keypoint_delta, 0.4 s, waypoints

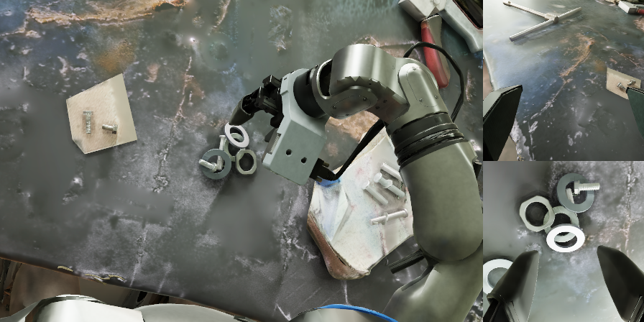R 292 658 111, -23 95 -21, -93 -14 34, 46. L -66 569 114, 70 28 65, 69 -4 -72, 82. Camera 705, 39 92 10, 92 -39 0

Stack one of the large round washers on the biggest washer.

R495530497504501498495500501 L500500500503500497497500503
